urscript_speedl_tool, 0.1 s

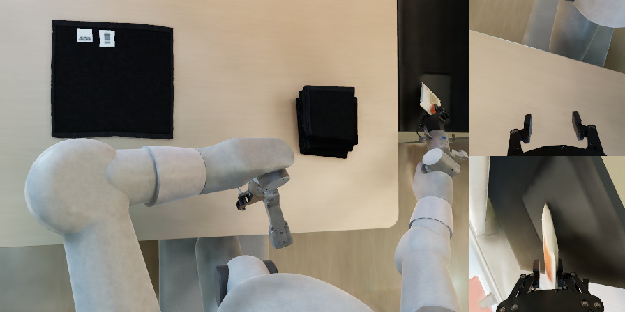R 878 941 186, 43 56 71, -36 83 -43, 21. L 220 840 -100, 13 91 -39, -94 0 -33, 55. Camera 1017, 20 98 3, 98 -20 0

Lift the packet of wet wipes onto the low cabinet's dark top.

speedl(in_tool([-0.002, 0.029, 0.000, -0.13, 0.00, 0.00]), a=5) # right
rq_move(85) # right
speedl(in_tool([0.000, 0.000, 0.000, 0.00, 0.00, 0.00]), a=5) # left
rq_move(62) # left
